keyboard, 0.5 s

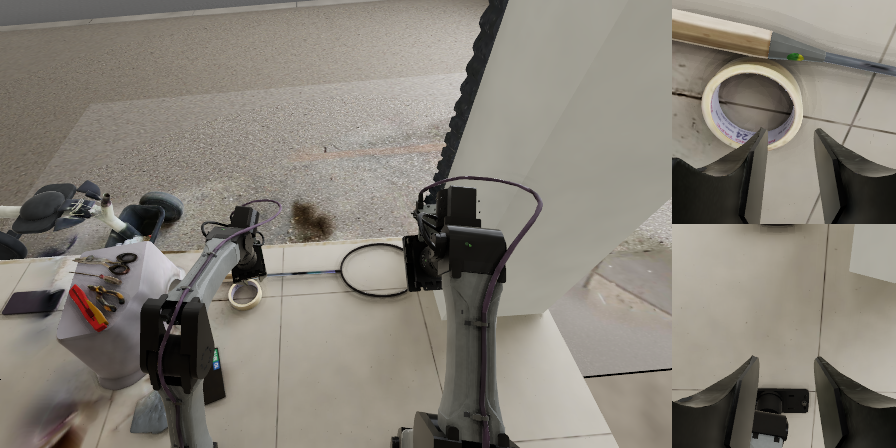R 171 585 332, -5 88 46, 100 1 8, 42. L -237 814 475, -11 94 33, 96 1 28, 35. Camera 886, 0 77 64, 100 0 0

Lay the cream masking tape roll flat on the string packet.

L> d5 f32 w4 k1 e1
